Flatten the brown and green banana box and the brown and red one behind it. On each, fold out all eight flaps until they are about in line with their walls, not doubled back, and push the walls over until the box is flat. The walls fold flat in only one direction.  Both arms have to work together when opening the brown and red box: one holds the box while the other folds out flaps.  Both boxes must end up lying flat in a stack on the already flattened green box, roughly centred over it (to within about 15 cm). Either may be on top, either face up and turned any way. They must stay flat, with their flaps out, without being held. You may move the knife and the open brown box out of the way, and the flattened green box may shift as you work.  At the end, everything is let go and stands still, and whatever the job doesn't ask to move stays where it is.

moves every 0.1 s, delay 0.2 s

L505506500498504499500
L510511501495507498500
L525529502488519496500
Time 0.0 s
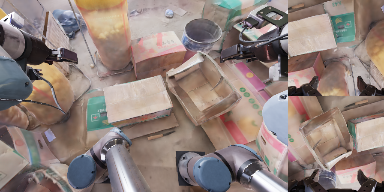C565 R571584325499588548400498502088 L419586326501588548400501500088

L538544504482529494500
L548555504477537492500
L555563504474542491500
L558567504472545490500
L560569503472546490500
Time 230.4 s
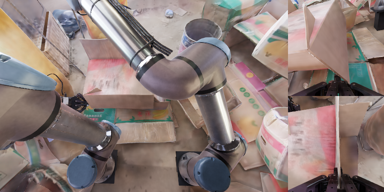C565 R458618387506598483503517598005 L407675316571566524506528404000

L502463448
L502456452
L502451459
L502447464
L500442472
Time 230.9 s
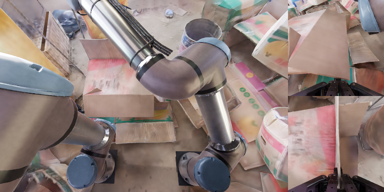C565 R458618387506598483503517598005 L407665300571566524506528404000

L500438479
L500437489
L500437497
L500438509
L499439518
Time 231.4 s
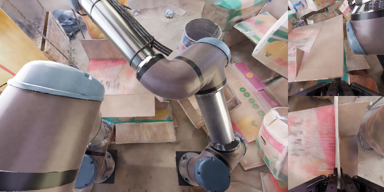C565 R458618387506598483503517598006 L407645293572566524506528404000

L499443528
L499447535
L499453542
L499458547
L500468542
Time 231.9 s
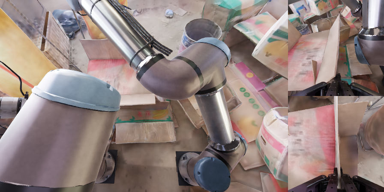C565 R458619387506598483503517598006 L407630300571566524506528404000

L500476536
L500485525
L500491515
L500495508
L500497504
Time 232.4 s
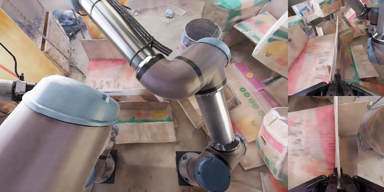C565 R458619387506598483503517598006 L407622311571566524506528404000

L500498502
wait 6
L497502494
L493503487
L493507475497498502500
L495511464495496505500
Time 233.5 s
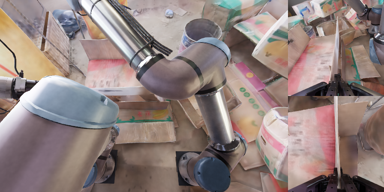C565 R458619387506598483503517598006 L407621312571566524506528404000

L515519457487492512500
L534526454480488519500
L552531454474484524500
L563534456471482528500
L569533461471478529500
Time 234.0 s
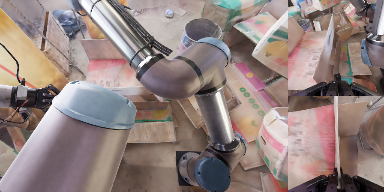C565 R458619387506598483503517598006 L412627299559578519511515402000

L571531465472475529500
L565521477478469526500
L558512488484464524500
L552502500491459522500
L549494508495455520500
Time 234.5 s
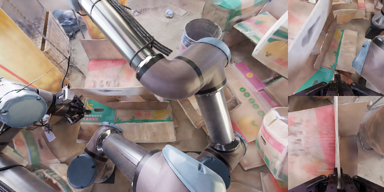C565 R458619387506598483503517598006 L432634289530595508537496407000

L548493514500454518500
L547494517504454516500
L551505523512455512500
L554516528520456509500
L557527532527458506500
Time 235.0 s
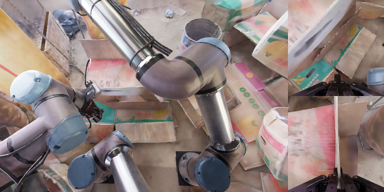C565 R458619387506598483503517598006 L445634292507599514571505430000

L559535535533459504500
L562541536538461502500
L563546537541461501500
L564547536542463501500
L563547534543464500500
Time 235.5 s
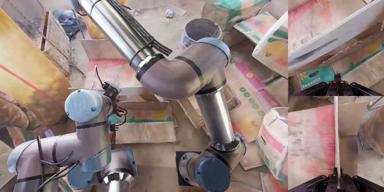C565 R458619387506598483503517598006 L457641301492593537589523461000

L564548533544464500500
L564549532544464501500
L561548529543465501500
L558547527541467501500
L549538522535473501500
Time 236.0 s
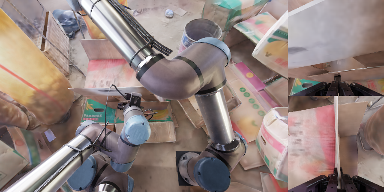C565 R458619387506598483503517598006 L474655312472572563595532505000

L539531518528479501500
L526521511519487501500
L516513507512492501500
L509507503507496501500
L504503502504498500500
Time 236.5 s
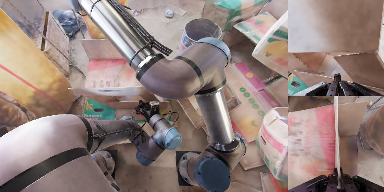C565 R458619387506598483503517598006 L487664318456551574590525536000

L502501501
hold
hold
hold
hold
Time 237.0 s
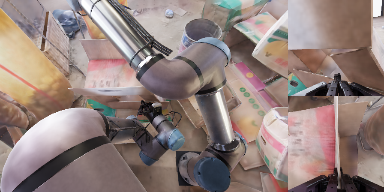C565 R458619387506598483503517598006 L488665318454549575589524539000

hold
L496501502
L493503504
L485506510
L478510514
L472513518
L468514521
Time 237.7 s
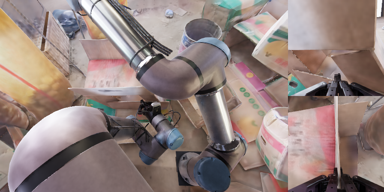C565 R458619387506598483503517598006 L485666320455548575589523539000

L471516519
L474516516
L481517506498499500500
L487517498498498499500
L493515486496497497500
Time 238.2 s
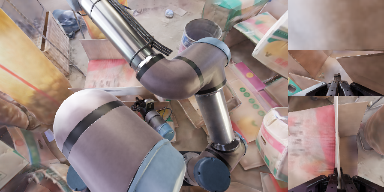C565 R458619387506598483503517598006 L477670326454549575589524539000

L496513477496496495500
L498513469495495493500
L500515462493495492500
L502521456492494491500
L502525452491493490500
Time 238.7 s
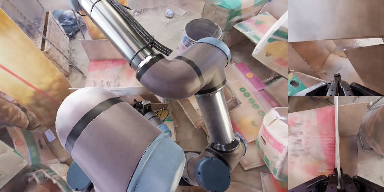C565 R458619387506598483503517598006 L476673321453552571588521542001

L501526452492492490500
L501530452491491489500
L501533455491491489500
L500534457491491489500
L500538461492491489500
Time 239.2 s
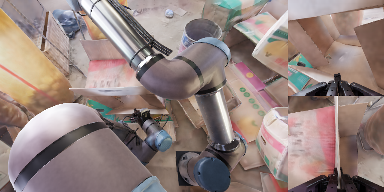C565 R458619387506598483503517598006 L476682305455565561587515548001

L500541463492491489500
L500545468492492490500
L500549472491492490500
L500543479493493491500
L500537484494494493500
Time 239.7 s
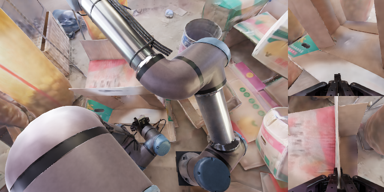C565 R458619387506598483503517598006 L476693296457574552584511553001

L500525489496496495500
L500516493497497497500
L499509496498498498500
L499506497
L499503498
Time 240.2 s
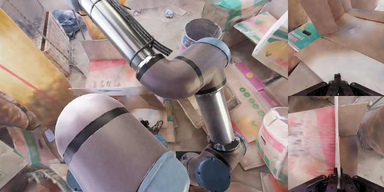C565 R458619387506598483503517598006 L476701293459578547582508557000

L499502498
L499502498
L499502498
L499502498
L500502498
L500502498
L500502498
L500502498
L499502498
L499502498
L499498499
L499495499
L497486502
L496478504501498499500
L489474510505492496540
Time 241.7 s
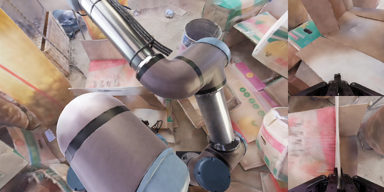C565 R458619387506598483503517598006 L476701292459579546581508558000

L484473515509485493540
L476475521515476489540
L471478526519470486540
L466481530523465484540
L463482533525462483540
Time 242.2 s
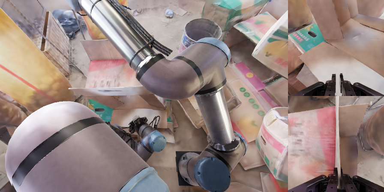C565 R458619387506598483503517598006 L472694297458578547573498569025

L463486533524463483540
L463490532522465484540
L464494531520468485540
L465496530519470486528
L467498529518472487514
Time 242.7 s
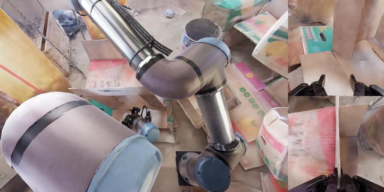C565 R458619387506598483503517598006 L461689308454574549536466587077

L468498529517473488508
L474499524514478490500
L479499520511483492500
L486500513507489494500
L492500508504493496500
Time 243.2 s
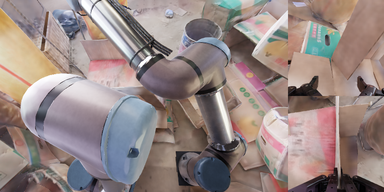C565 R458619387506598483503517598005 L452688317450572548509449586088

L495501504502496498500
L498501502
hold
hold
hold
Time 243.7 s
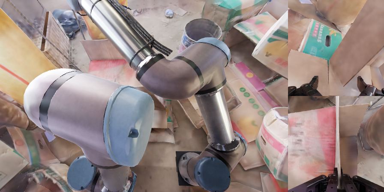C565 R458619387506598483504517598005 L451688318450572548504447584088

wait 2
L498499503
L497498506
L494497515
L491496522
L488495527
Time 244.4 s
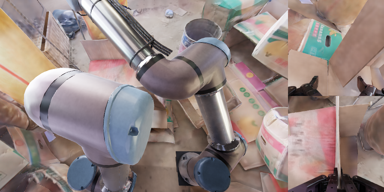C565 R458619387506598483504517598005 L450688319450572547503447585088

L486494529
L483495523
L480496515
L477497506
L476498500
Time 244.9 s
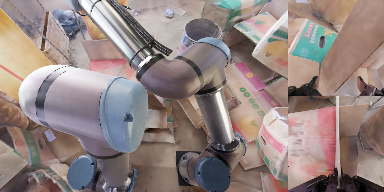C565 R458619387506598483504517598005 L446687327450572547503447585088

L477499495
L479500493
L488499488500498499500
L495498483500496499500
L504496476500493499500
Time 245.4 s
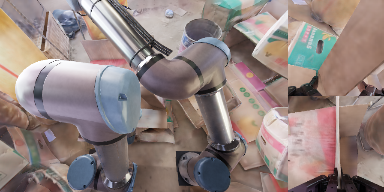C565 R458619387506598483504517598005 L439687326450572547503447585088

L510494471500490498500
L513493467500488498500
L513493464500486498500
L511494462500485497500
L509496460500484497500
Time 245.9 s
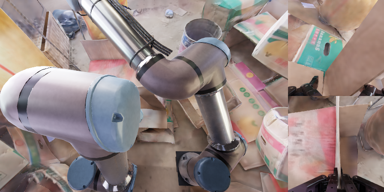C565 R458619387506598483504517598005 L441686319447573542494447585088

L506498459500482497500
L503500458500480497500
L498503459500478496500
L494505459500476496500
L489508461500475496500
